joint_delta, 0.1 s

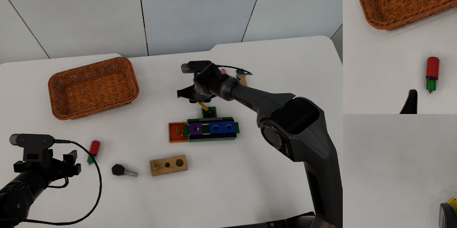R joints 21 140 -95 -9 43 39, 445 -111 53, 20 -3 -98, -10 -99 1, 17. L joints -7 64 -28 -11 24 18, 269 285 206, 60 -12 -79, -19 -98 1, 55. Camera 76 34 846, 38 -6 -92, -14 -99 0

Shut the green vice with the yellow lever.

R509495510503491499499 L500500500500500500501
